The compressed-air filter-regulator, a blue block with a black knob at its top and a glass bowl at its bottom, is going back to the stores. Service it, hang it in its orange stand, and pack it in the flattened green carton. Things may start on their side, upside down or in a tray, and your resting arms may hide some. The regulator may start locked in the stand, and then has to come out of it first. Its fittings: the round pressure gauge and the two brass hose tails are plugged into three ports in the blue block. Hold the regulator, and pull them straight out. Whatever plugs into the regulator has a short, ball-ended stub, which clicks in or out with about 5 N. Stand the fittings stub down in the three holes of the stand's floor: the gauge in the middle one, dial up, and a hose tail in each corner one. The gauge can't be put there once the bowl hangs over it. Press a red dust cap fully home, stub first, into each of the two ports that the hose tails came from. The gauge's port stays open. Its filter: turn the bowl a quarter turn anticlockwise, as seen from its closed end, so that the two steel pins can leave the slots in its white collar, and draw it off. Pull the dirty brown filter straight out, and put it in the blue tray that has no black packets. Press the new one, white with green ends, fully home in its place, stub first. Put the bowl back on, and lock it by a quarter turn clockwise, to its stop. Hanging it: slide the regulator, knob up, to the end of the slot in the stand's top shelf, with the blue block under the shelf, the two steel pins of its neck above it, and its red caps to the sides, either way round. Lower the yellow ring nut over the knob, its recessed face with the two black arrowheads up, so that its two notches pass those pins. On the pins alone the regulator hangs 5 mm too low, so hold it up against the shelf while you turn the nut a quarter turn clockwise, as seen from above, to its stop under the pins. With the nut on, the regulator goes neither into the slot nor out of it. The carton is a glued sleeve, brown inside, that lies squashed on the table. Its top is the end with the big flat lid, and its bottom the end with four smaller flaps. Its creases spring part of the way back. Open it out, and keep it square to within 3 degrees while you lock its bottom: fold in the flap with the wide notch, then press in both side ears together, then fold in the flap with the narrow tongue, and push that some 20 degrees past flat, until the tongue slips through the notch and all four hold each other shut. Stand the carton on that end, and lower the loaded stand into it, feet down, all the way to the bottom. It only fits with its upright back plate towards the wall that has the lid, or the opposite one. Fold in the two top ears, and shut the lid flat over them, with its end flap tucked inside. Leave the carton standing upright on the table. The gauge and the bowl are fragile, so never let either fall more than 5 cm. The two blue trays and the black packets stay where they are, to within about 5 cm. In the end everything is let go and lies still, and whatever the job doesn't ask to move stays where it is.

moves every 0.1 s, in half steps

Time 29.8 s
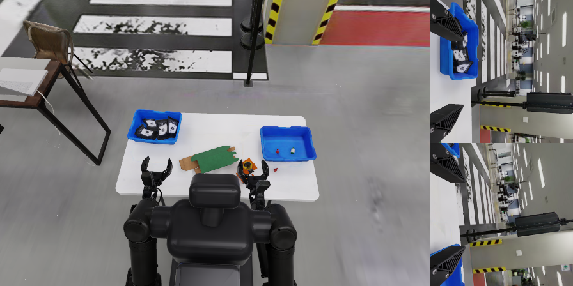C560 R542760383496496600599515504104e554750235 L424767390508509599600501492104e431752242

R521500478499498498462 L517502499498510504463
R540502454499496498462 L533502499496518511463
R553504444497496497468e581446460 L537502498494520512468e420484500
R532506466497496497485e584462483 L524500498498514507483e419482499
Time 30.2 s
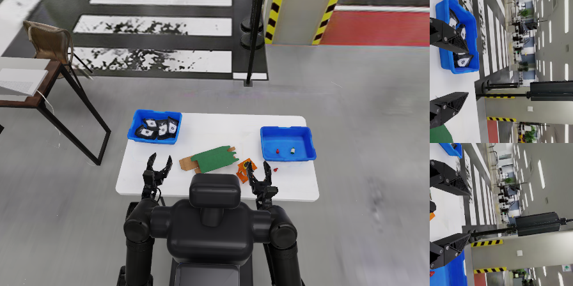C560 R549761376494497600599514506068e563744230 L429767390517511598598507482070e422751242

R525512467495492494500 L533504496498516507500
R536520455493490495500 L542508497495520509500
R547528446494488492500e558442476 L546506496493522511500e425482515
R542544453492484491500e559452490 L544500497496522511500e421480520
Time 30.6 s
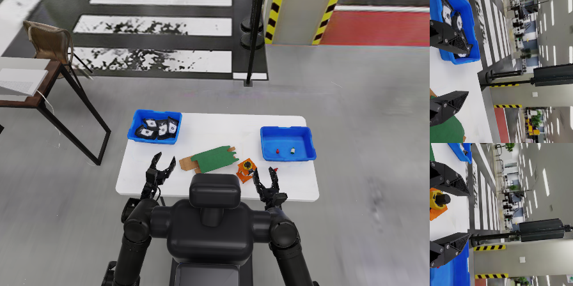C560 R556764367485500599598511514067e574735226 L436768390529516594594513469068e410748244

R531558459490480490500 L547506495494526512500
R531560465490480490500 L546506496494524512500
R524566473488480489500 L546500499496522511500
R516572479487478487500 L547502498496524511500
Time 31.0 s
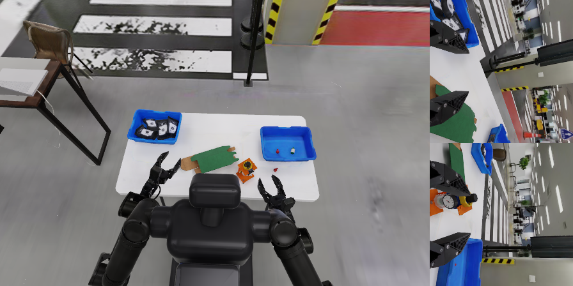C560 R560777360470510595595506529067e583731228 L445769389543523587586519453068e400746249

R513564484491478489500 L544502497496522511500
R506562495492480491500 L542502497496522511500
R497570503490480490500 L546500496496524511500
R491568505490478490500 L543500499496522511500
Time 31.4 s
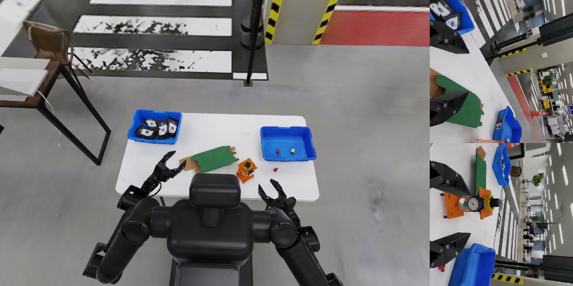C560 R560791359457519588590502543067e589733234 L453770388554529579576524439068e393746256

R480558519494482492500 L544500497496522511500
R468552534495486494500 L544502497494522512500
R459546538495488497500 L543502496496522511500
R457536543496492495500 L542500497498522510500
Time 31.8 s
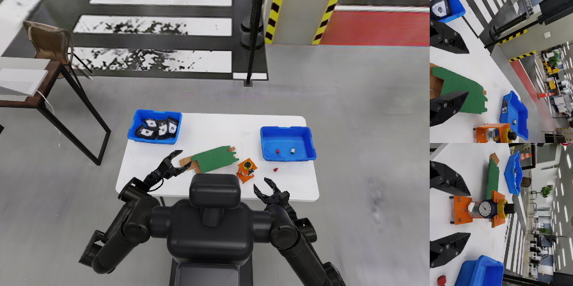C560 R554802365450525583586501552067e591740242 L461770388563537569563527428068e388745265

R459526541497494497500 L536502497496520511500
R465518536 L530502499498516510500
R473516530500496500500 L527500498498514507500
R479512522 L520502496498510504500
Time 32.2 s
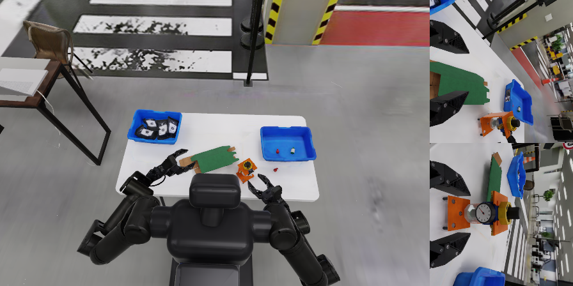C560 R547806372448526581584500554067e589746248 L466771388567542561554530421068e384745273

R489504512 L520502496497510505500
R496502501 L525506495497512505500
L523500497498512504500
L519504498498510504500
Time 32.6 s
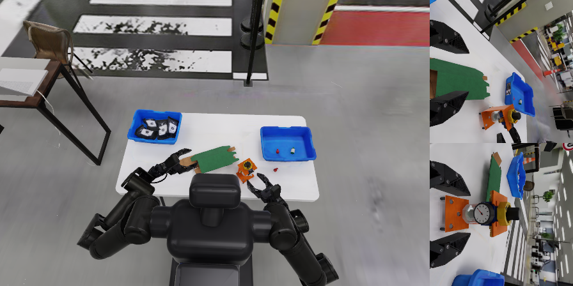C560 R546806373447525581584500555067e589746249 L470771387570545555547530417068e382745278

L516504497497508505500
L516504497497508505500
L519500498498510504500
L513502497500506503500
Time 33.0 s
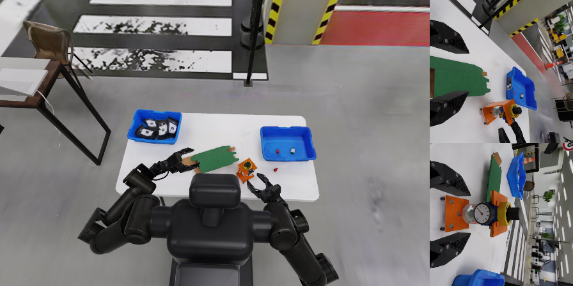C560 R546806373447526581584500555067e589746249 L473771387571548551541530414068e382745283

L506504498
L502504496
L502502496
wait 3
R486506521 L526504497496514508500
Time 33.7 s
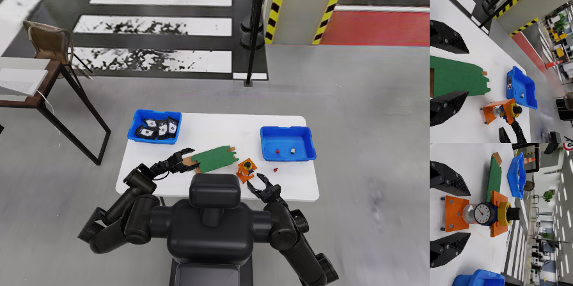C560 R546806373447526581584500554067e589747250 L474772387572549549539530413068e382744286

R472514541 L550506495494528515500
R466510553 L557498500495534517500
R466510553500502500500 L557500500494534518500
R473508546 L558500502495532517500
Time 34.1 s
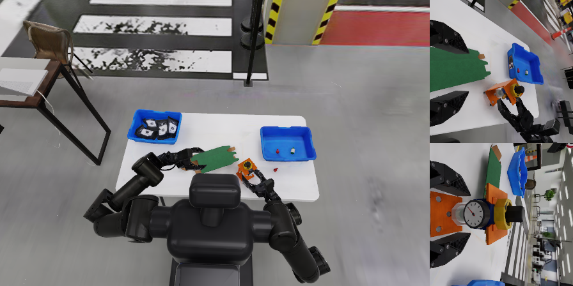C560 R540809382448526581584501554067e585753256 L485773385574561529513528405068e383744304

R477506535 L561498502495532517500
R491504520502500499460 L562500501495532517500
R496500508502500499460 L561498502495532517500
R500498503500500500460 L561500499493534516500
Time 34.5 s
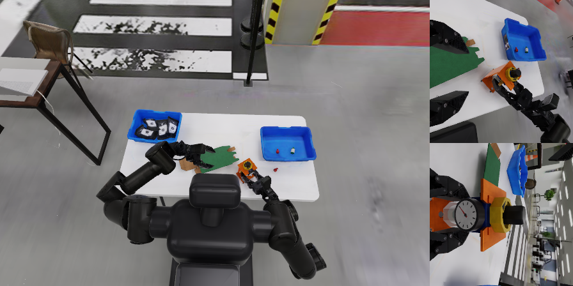C560 R538810385448526581584500554044e584755259 L497774384570571508487523404068e392742323

R500498503500500500460 L560500500495534517500
R500498503500500500460 L561500502495532517500
R501498502500500500460 L561502499494532518500
L561500499495534517500
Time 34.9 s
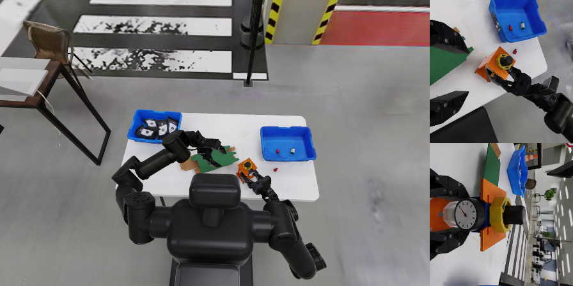C560 R538810386448526581584500554044e584755259 L509775383560579488462516409068e404738339

L560500500495534517500
L534500503498518510500
L531500503498516510500
L533504499496520511500
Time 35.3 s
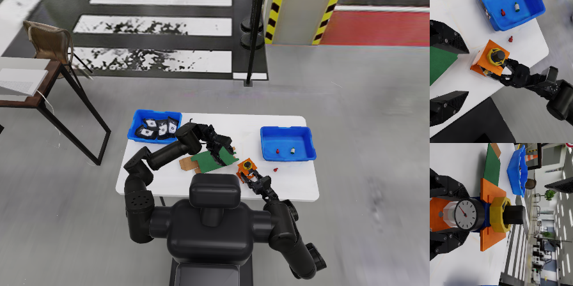C560 R538810386448526581584500554044e584755259 L517776383550583477446509416068e416734348

L540500498498520510500
L520502502498510507500
L518500500498510504500
L517500499497510505500
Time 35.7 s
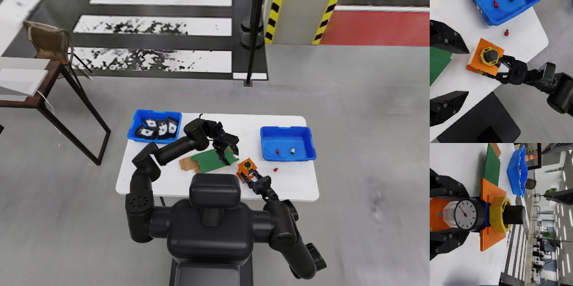C560 R538810386448526581584500554044e584755259 L521776383544585471439505421068e424731353

L520498496499510506500e526472520
L517500499499510506500e521470519
L514500501499510506500
L516500497498508504500
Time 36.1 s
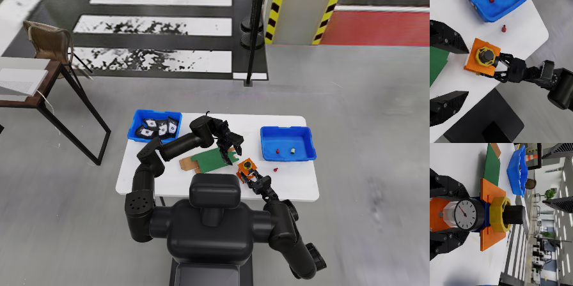C560 R538810386448526581584500554044e584755259 L524776383539586467434502425068e429726356

L516500497498508504500
L512500498497506503500e516476513
L506498498e503480510
hold
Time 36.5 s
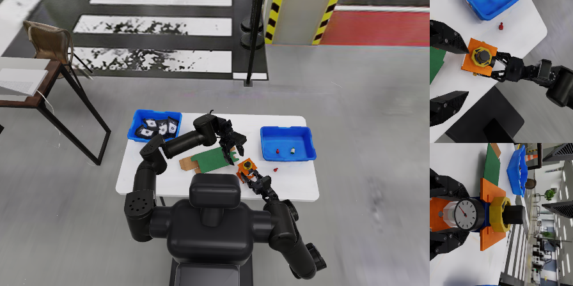C560 R538810386448526581584500554044e584755259 L526776382537586465431500427068e432723357

hold
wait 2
R493490495495494497490
R487478490492488494490
R473478489496480495490
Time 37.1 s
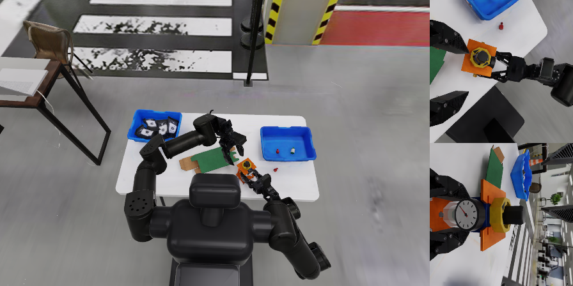C560 R536809384444531577581500559044e587753259 L526776382536586465431499427068e432723357

R464486488500476500490
R467494491501478502490
R480496498503488500490
R484496500503492500490
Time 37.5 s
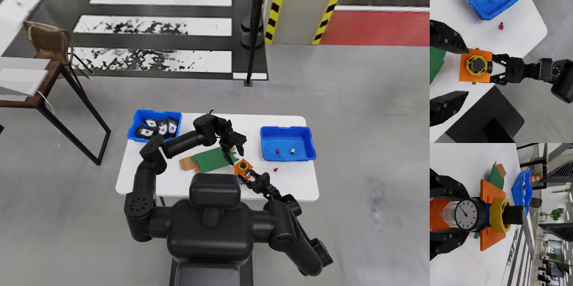C560 R531809382435532569573500568044e590752262 L526776382536586465431499427068e432723357

R482496497501490502490
R482498497501488502490
R483496498503490500490
R487496500503492500490
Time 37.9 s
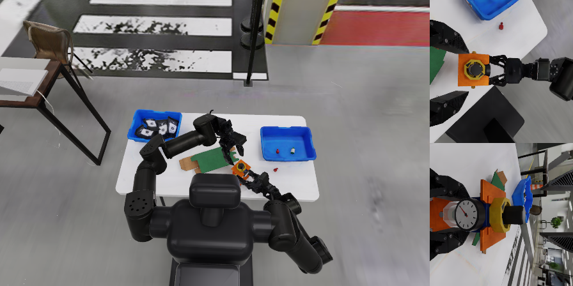C560 R529809381431532565568500573044e590753264 L526776382536586465431499427068e432723357

R490502500
R495508504
R494504502
R496500501
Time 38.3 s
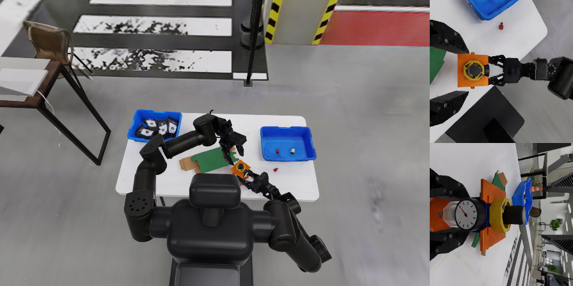C560 R528810381430531564567500574044e590753265 L526776382536586465431499427068e432723357

R496500498
R494500499
R494500499
hold
hold
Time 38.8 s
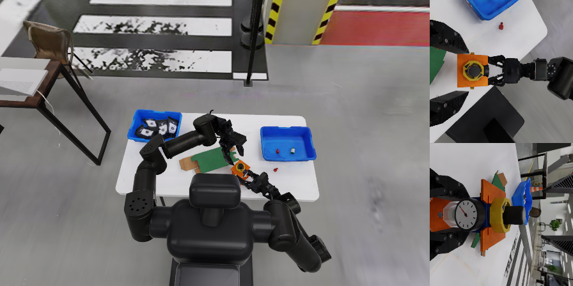C560 R528810381430531564567500574044e590753266 L526776382536586465431499427068e432724357

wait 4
L509520495
L517536489
L513532484500500500500
L513526487
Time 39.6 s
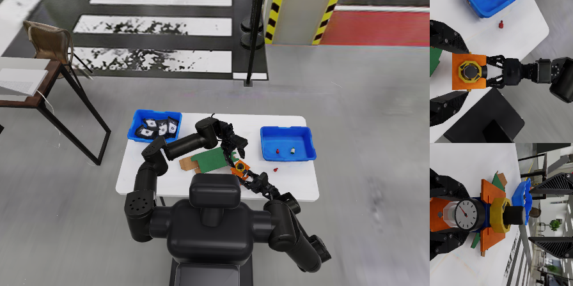C560 R527810381430531564567500574044e589753266 L528781381537586466432500427068e433726356

L512524490499498498500
L511524488
L510520490e503498500
L509516492e503494503
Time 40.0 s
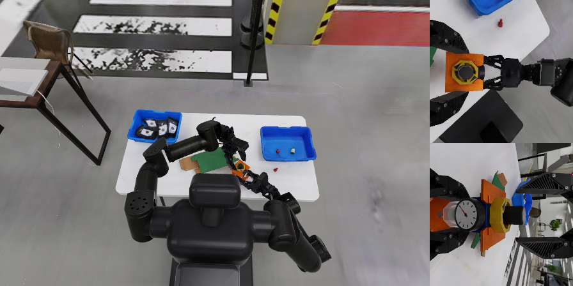C560 R527810381430531564567500574044e589753266 L530786379538586465433500426068e434727356

L505512493
L506512495
L509512492
L509514492
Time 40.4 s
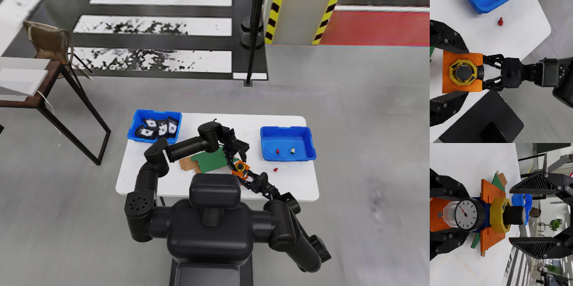C560 R527810381430531564567500574044e589753266 L531788378538586465433500426068e434727356

L505508493500500500460
L502504496500500500460
L502500499500500500460
L500502500500500500460
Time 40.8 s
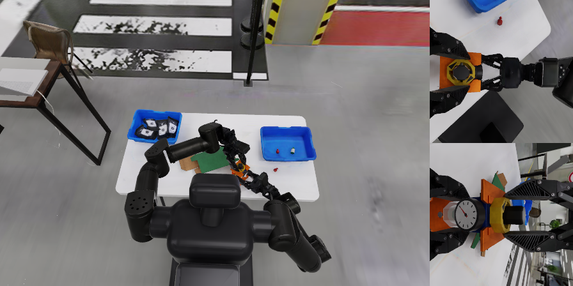C560 R527810381429531564567500574044e589753266 L532788378538586465433500426047e435727356

L500502500500500500460
L500502500500500500460
L500502500500484500490
L501502502500468500490
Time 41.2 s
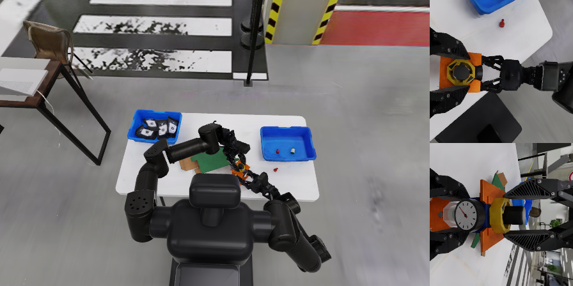C560 R528810381430531564567500574044e589753266 L532788378540586469439500421047e433728355

L500500500500462500490
L499500498499462498490
L499500498499462498490
L499500498497460500490e490520488
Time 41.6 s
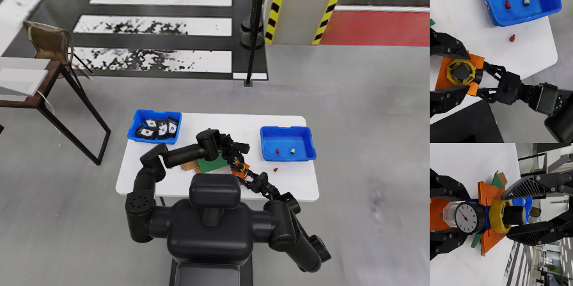C560 R528810381430531564567500574044e589753266 L532789379548586482464500407047e430733352

L500500497497460500490e497520487
L499500498498462501490
L500500500497462500490
L502500499499462498490
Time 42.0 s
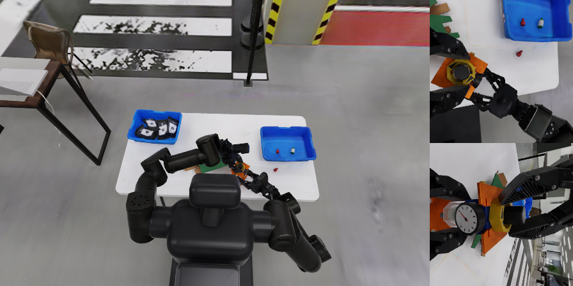C560 R527810381430531564567500574044e589753266 L532789379550586495491500400047e431738348

L502500499499460498490
L502500499499460498490
L501502502496464495490
L502500499497478500490
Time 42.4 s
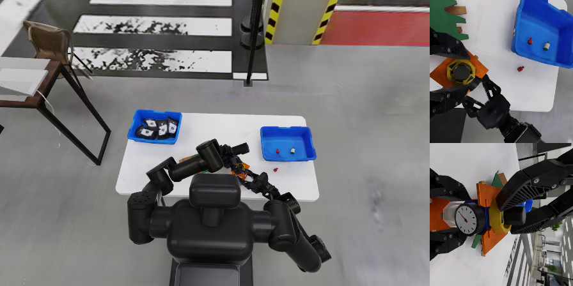C560 R528810381430531564567500574044e589753266 L533789379551585508516500401048e436746342

L499500498498474501490e486456540
L496498501498462504490e494462533
R497496500 L491496502497450503490e505484516
R496496498 L488496502495440504490e521510491
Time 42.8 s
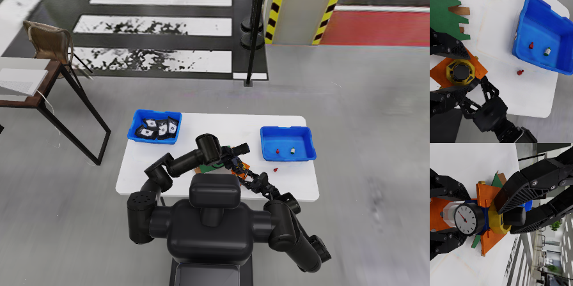C560 R528810381430531564567500574044e589753266 L533789379551585512522500402048e435743345

L500500500500500500490
L500500500500500500490
L503502497
hold
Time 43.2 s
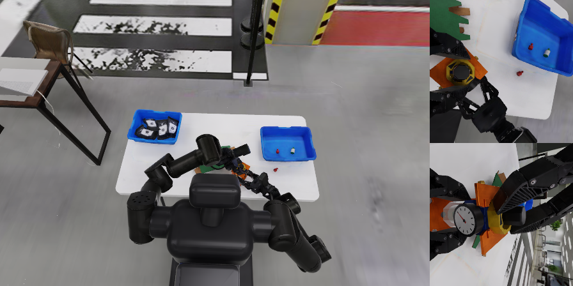C560 R528810381430531564567500574044e590753265 L533789379551585513523501403047e435744345

L497496500
L497496500
L497496500
L497496500
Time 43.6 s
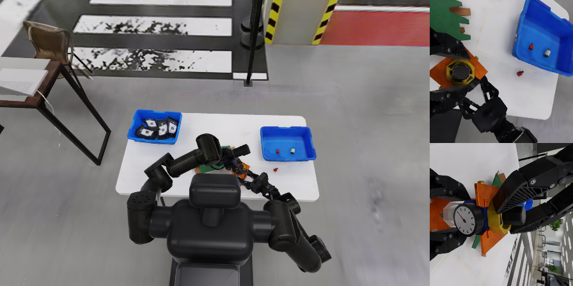C560 R528810381430531564567500574044e590753265 L533789379550585513523501403047e435743345

L497496500
L498496501
L498496501
hold
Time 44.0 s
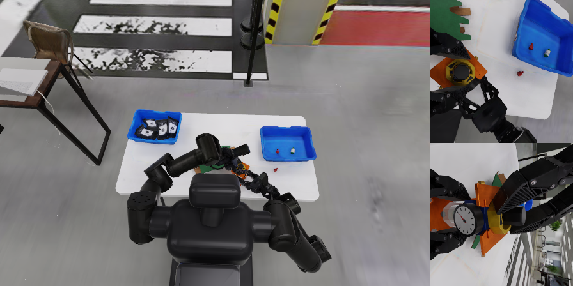C560 R527810381429531564567500574044e590753265 L533789379551585513523501403047e435743345

hold
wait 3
R501502502 L499500498500500500515
R500504500 L499500498500500500515
R502508499499500498490 L499502498498500501513e490484513
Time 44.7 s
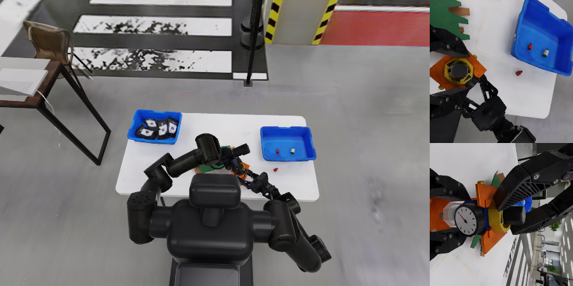C560 R527810381429531564567500574044e590753266 L533788378551585512523500403058e435743345

R502512496497500497490 L496504501500500503506e488480517
R502510499 L502500509
R502508499 L507500502
R500508497 L507498502
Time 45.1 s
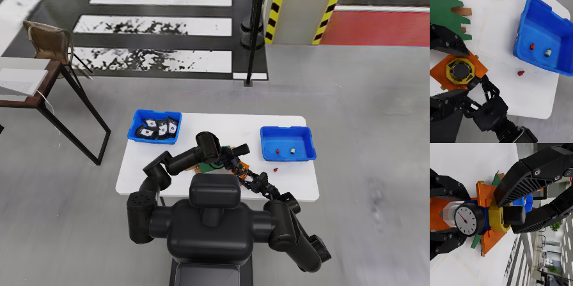C560 R527810381430531564567499574044e590753266 L533789378550586512522500403061e434741346

R502508496 L504498502
R502508496 L501500504
R502510496
R502508496
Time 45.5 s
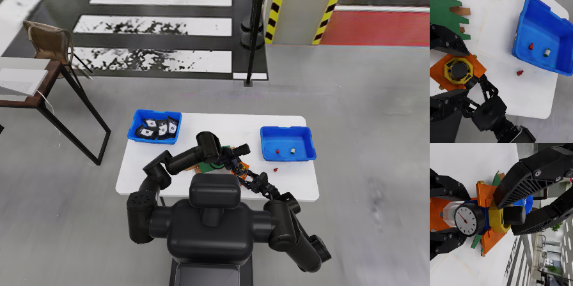C560 R527810381430531564567499574044e590753266 L533788379550585512523501403061e434741347

R502508496
R500506497
R502504499
R502504499
R500504497
R500504497
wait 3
Le486480514
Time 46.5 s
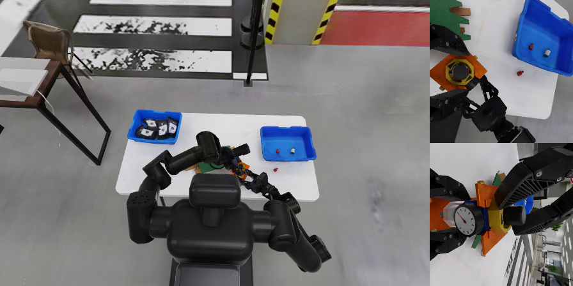C560 R528810381430532564567499574044e590753266 L533789378551585512523501403061e433740348

Le473458530
L494500505e469444535
L495500507e472438536
L494500512e472430536
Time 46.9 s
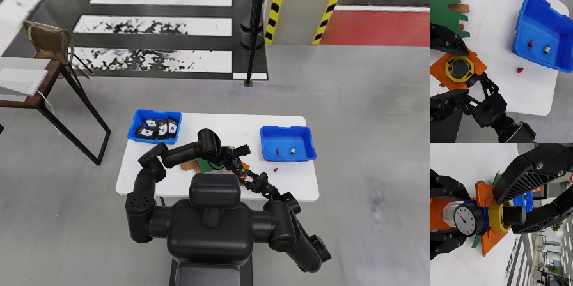C560 R528811381430532564567499574044e590753266 L534789377551585511521500402062e429731353

L494500515e473422537
L491500515503494500500e475414536
L491500515500492500500e479408535
L489502514498492501500e485404533
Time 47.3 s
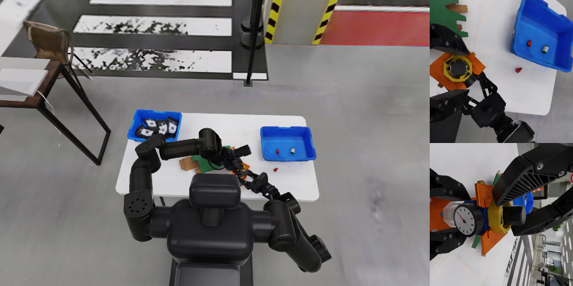C560 R528811381430532564567499574044e590753266 L534788377551585511520501402062e426719358

L489502514501494502500e492402528
L486502514500494500500e496402524
L486502514498494501500e501400520
L486502514500494503500e508406516
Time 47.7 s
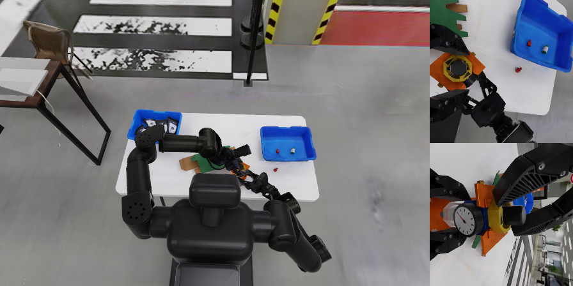C560 R528811381430532564567499574044e590753266 L534788377551585511521500402062e426706362

L487504516501494502500
L489502514
L492500512
L495498509
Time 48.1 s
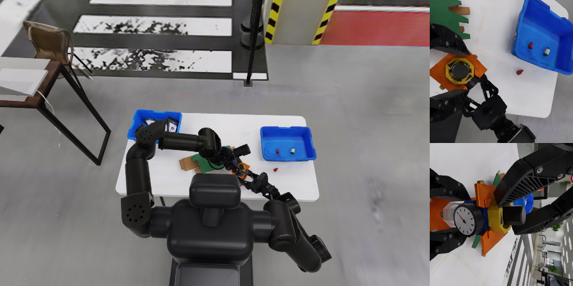C560 R528811381430532564567499574044e590753266 L533788378551585512522501402062e427701363

L497500505
hold
hold
hold
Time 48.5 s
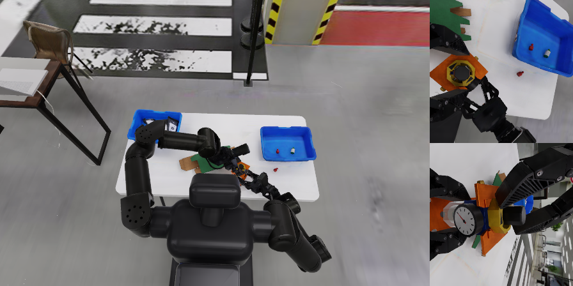C560 R528811381430532564567499574044e590753266 L533789379551585513523501403062e427699363

hold
hold
hold
R500500500 L499500498497500503500
R500498500 L496500498495500504500
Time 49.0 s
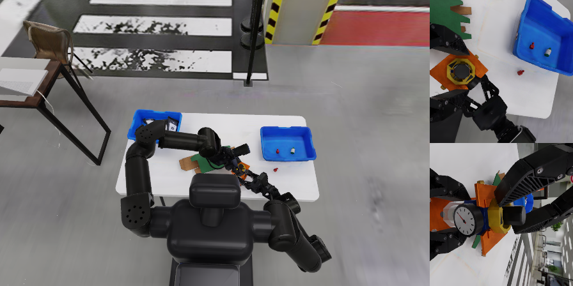C560 R528811381430532564567499574044e590753266 L533789378550586512523500403062e427698363

L497498503498500504460
L498498501498500501460
L500498500500500500460
L500500500500500500460
